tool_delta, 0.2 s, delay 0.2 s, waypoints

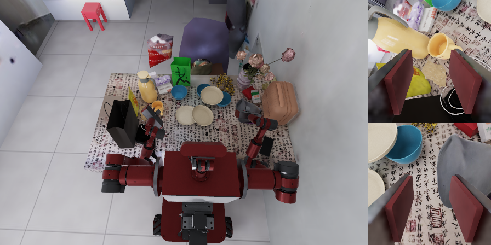R 401 1176 686, -6 74 67, 98 16 -9, 34. L -220 1114 662, -2 62 79, 58 65 -50, 34. Camera 1375, -1 89 46, 100 2 0

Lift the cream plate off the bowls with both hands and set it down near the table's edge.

R540473503504489513501 L547488501494496484500
